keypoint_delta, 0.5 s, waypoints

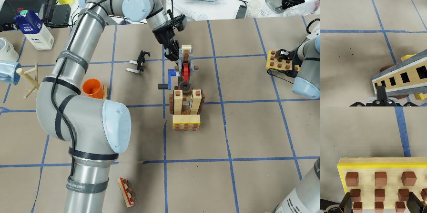R 509 742 545, 15 87 47, -95 1 31, 77. L 44 697 509, 43 76 -49, -26 -41 -87, 0. Camera 802, -5 91 42, 100 5 0

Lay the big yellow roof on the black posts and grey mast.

R361371510394504542472507444
